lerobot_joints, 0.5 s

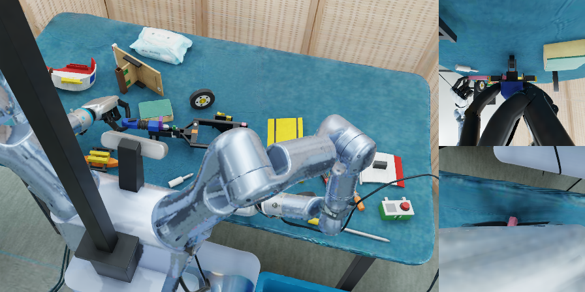R joints 44 -90 -28 -68 -118 71 -46, 220 -180 12, 28 -2 -96, -16 98 -6, 9, tips -4 101 105, -24 109 136, -25 80 84, -39 82 69, -57 80 62. L joints -47 -88 9 -106 32 83 11, 356 189 71, 15 -82 -55, 98 18 1, 27, tips 26 93 114, 56 115 139, 46 80 85, 53 84 62, 67 80 48. Camera -353 -277 1058, 57 15 -80, 27 -96 1
{"right_j1.pos": 43.5, "right_j2.pos": -90.2, "right_j3.pos": -28.0, "right_j4.pos": -68.0, "right_j5.pos": -118.3, "right_j6.pos": 70.7, "right_j7.pos": -46.0, "right_grip.pos": 8, "right_thumb_x.pos": -4.2, "right_thumb_y.pos": 100.8, "right_thumb_z.pos": 105.2, "right_index_x.pos": -23.6, "right_index_y.pos": 109.0, "right_index_z.pos": 136.1, "right_middle_x.pos": -24.6, "right_middle_y.pos": 80.5, "right_middle_z.pos": 83.6, "right_ring_x.pos": -39.2, "right_ring_y.pos": 82.0, "right_ring_z.pos": 69.1, "right_little_x.pos": -56.7, "right_little_y.pos": 80.0, "right_little_z.pos": 61.6, "left_j1.pos": -47.2, "left_j2.pos": -88.3, "left_j3.pos": 9.2, "left_j4.pos": -106.1, "left_j5.pos": 31.6, "left_j6.pos": 82.8, "left_j7.pos": 10.5, "left_grip.pos": 27, "left_thumb_x.pos": 26.2, "left_thumb_y.pos": 93.3, "left_thumb_z.pos": 114.2, "left_index_x.pos": 55.7, "left_index_y.pos": 115.3, "left_index_z.pos": 139.4, "left_middle_x.pos": 46.2, "left_middle_y.pos": 79.9, "left_middle_z.pos": 84.7, "left_ring_x.pos": 53.1, "left_ring_y.pos": 84.2, "left_ring_z.pos": 61.8, "left_little_x.pos": 66.8, "left_little_y.pos": 80.2, "left_little_z.pos": 48.3}

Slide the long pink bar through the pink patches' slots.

{"right_j1.pos": 45.1, "right_j2.pos": -90.7, "right_j3.pos": -27.2, "right_j4.pos": -65.9, "right_j5.pos": -117.7, "right_j6.pos": 70.7, "right_j7.pos": -43.2, "right_grip.pos": 0, "right_thumb_x.pos": -4.2, "right_thumb_y.pos": 100.8, "right_thumb_z.pos": 105.2, "right_index_x.pos": -23.6, "right_index_y.pos": 109.0, "right_index_z.pos": 136.1, "right_middle_x.pos": -24.6, "right_middle_y.pos": 80.5, "right_middle_z.pos": 83.6, "right_ring_x.pos": -39.2, "right_ring_y.pos": 82.0, "right_ring_z.pos": 69.1, "right_little_x.pos": -56.7, "right_little_y.pos": 80.0, "right_little_z.pos": 61.6, "left_j1.pos": -47.2, "left_j2.pos": -88.3, "left_j3.pos": 9.2, "left_j4.pos": -106.1, "left_j5.pos": 31.6, "left_j6.pos": 82.8, "left_j7.pos": 10.5, "left_grip.pos": 0, "left_thumb_x.pos": 26.2, "left_thumb_y.pos": 93.3, "left_thumb_z.pos": 114.2, "left_index_x.pos": 55.7, "left_index_y.pos": 115.1, "left_index_z.pos": 139.4, "left_middle_x.pos": 46.2, "left_middle_y.pos": 79.9, "left_middle_z.pos": 84.7, "left_ring_x.pos": 53.1, "left_ring_y.pos": 84.2, "left_ring_z.pos": 61.8, "left_little_x.pos": 66.8, "left_little_y.pos": 80.2, "left_little_z.pos": 48.3}
